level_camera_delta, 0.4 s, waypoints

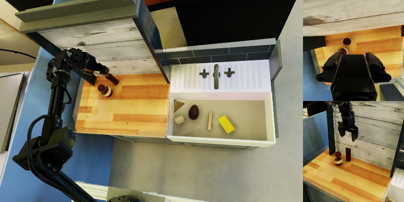R -359 540 311, 2 98 20, 97 2 -22, 56. Camera 792, -29 91 31, 95 30 0

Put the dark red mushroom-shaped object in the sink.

R482563521502486498501
